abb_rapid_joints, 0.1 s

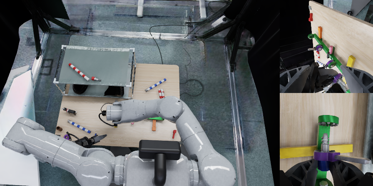R joints -11 -112 -34 -65 86 50 -10, 342 216 70, 27 14 -95, 96 2 28, 21. L joints -30 -23 123 -106 46 20 61, 184 272 143, 47 -75 -46, -3 51 -86, 48. Camera -23 53 1304, 38 2 -92, 5 -100 0
T_ROB_R: MoveAbsJ [-11.5,-112.2,-34.4,-65.0,85.5,49.9,-9.6], vmax, fine, tool0;
T_ROB_R: g_MoveTo 20.7;
T_ROB_L: MoveAbsJ [-30.4,-22.9,123.2,-106.2,46.5,19.6,61.4], vmax, fine, tool0;
T_ROB_L: g_MoveTo 48.4;

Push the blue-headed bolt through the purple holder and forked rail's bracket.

T_ROB_R: MoveAbsJ [-11.7,-113.2,-35.2,-63.2,85.0,49.7,-8.6], vmax, fine, tool0;
T_ROB_R: g_MoveTo 8.3;
